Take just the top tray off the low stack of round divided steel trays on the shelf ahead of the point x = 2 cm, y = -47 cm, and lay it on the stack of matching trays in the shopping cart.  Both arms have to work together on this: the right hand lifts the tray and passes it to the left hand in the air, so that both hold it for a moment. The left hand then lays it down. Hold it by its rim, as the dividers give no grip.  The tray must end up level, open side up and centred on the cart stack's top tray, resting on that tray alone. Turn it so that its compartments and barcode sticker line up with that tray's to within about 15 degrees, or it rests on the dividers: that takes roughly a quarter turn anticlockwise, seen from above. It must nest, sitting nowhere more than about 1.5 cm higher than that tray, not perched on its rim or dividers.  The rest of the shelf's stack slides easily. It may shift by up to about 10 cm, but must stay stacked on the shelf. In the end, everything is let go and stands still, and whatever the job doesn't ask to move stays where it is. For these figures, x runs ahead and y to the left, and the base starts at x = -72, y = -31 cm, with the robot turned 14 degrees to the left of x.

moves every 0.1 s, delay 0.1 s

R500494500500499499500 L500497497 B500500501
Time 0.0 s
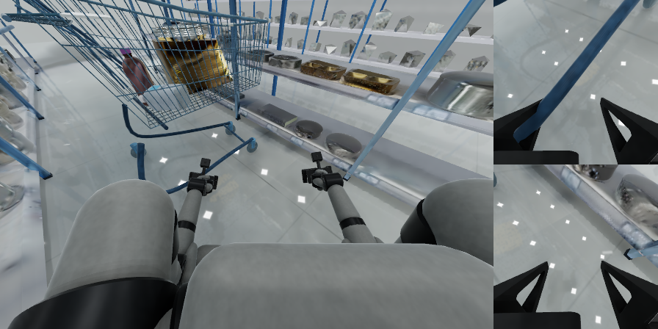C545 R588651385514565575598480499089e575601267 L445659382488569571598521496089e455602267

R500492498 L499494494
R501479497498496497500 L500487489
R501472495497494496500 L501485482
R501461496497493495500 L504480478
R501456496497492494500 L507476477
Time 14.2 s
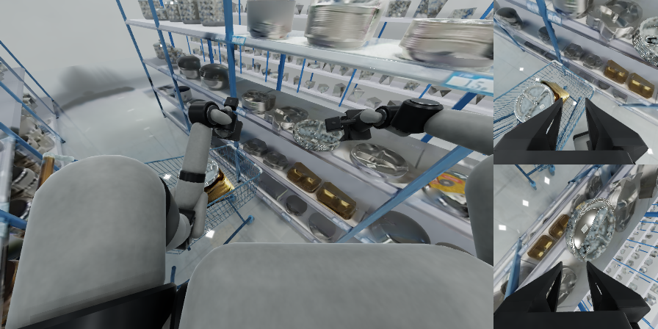C545 R590585375497584555496445583040e620530264 L488590384519571568596500473037e459589289

B519499500
B519499500
B518498500
B518498500
B518498500
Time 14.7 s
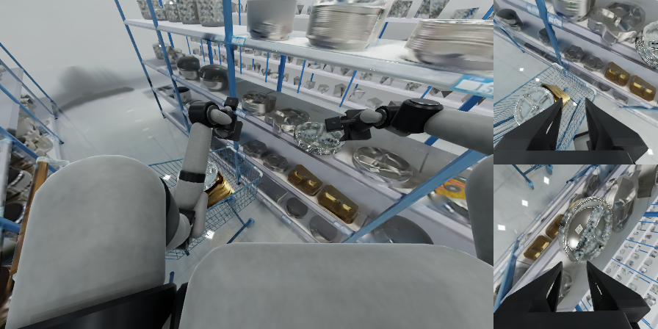C545 R590585375497584555496445583040e620530264 L488590384519571568596500473037e459589289

B519499500
B519499500
B519499500
B514499500
B509499500
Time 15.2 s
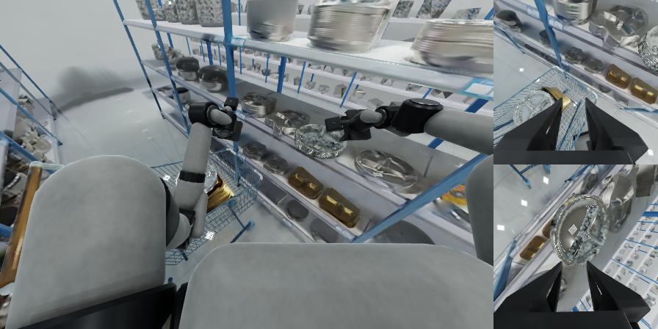C545 R590585375497584555496445583040e620530263 L488590384519571568596500473037e459589288

hold
hold
hold
hold
R501501499498499499500 L500497498501502501500
R502502499497498499500 L500496496502505502500
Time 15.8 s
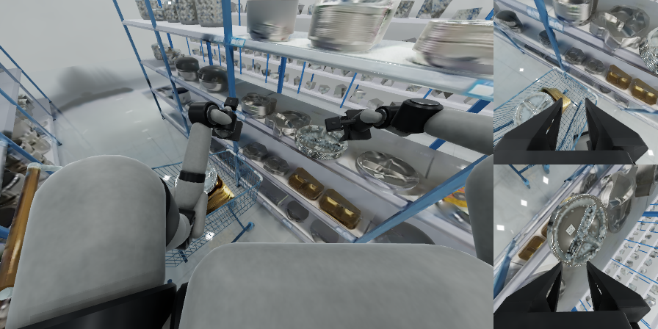C545 R590585375497584555496445584040e620530264 L488590384519571568596501473037e458589288

R503505498495496499500 L500494492503509505500
R505506498494495499500 L502493487503513507500
R506507498493494499500 L501490486504515509500
R507507498493494499500 L500490485504516510500e459478492
R507506499493494499500 L500490484503517510500e459474491
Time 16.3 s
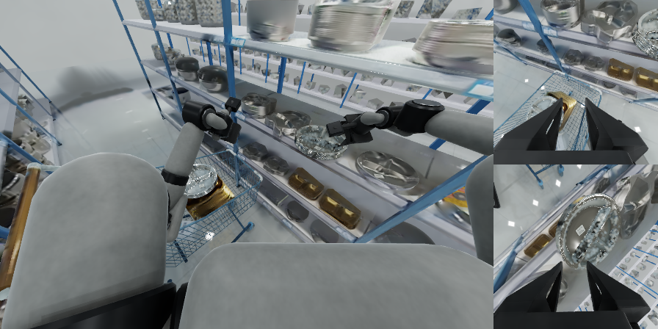C545 R592590373494589546489454588040e620531265 L487587380522569569591511459037e446585286

R506506499493494498500 L498490485504516510500
R505506499493494498500 L497490485504515511500
R505506499493494499500 L498492484504515511500
R504506502493496499500 L498491485504515510500e462449488
R502506504493497498500 L497492485504515511500e465444487
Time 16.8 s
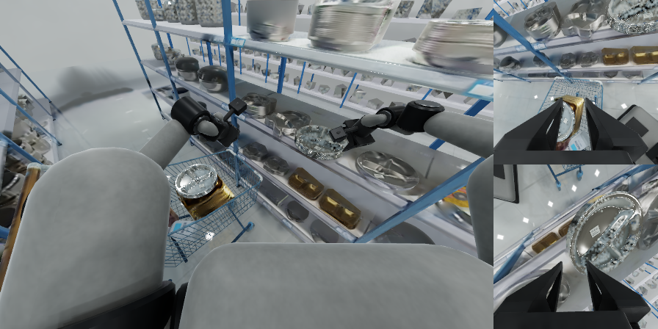C545 R596597372492595531477468592040e619536268 L488582371531569566570530435037e425568281

R498506506493498498500 L495491485504514511500
R498504506494500498500 L497491487503513509500
R497502505496500499500 L498495489501510507500
R497501505497499499500 L499496491501508505500e491468492
R499502504496500499500 L500496492501507505500e492468492
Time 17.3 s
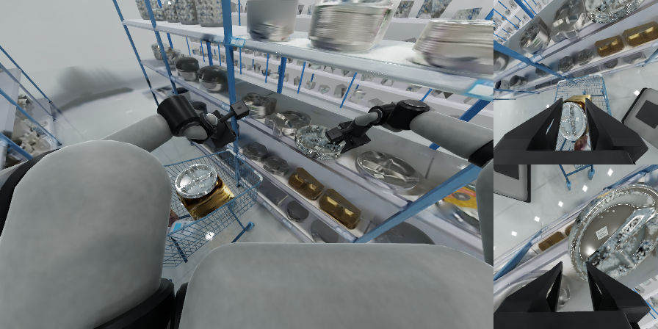C545 R596601373494598521475478594040e616541273 L487579366535569563551543425037e415550276

R498502503496500499500 L497494493502506505500
R498501503497499499500 L498494494502506504500
R498501503497499499500 L500497492500507504500
R499501502497500499500 L501498492500506504500e498473493
R499499502 L500498494500503503500e499478495
